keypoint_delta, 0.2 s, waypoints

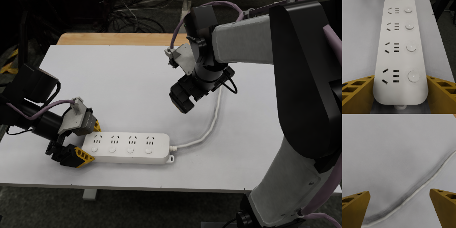R 55 491 471, -8 90 43, 76 -22 61, 93. L -200 546 351, 73 68 -4, -6 1 -100, 67. Camera 588, -2 78 63, 100 3 0

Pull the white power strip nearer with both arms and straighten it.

R525514517529485583580473480 L493513495493503502492511481
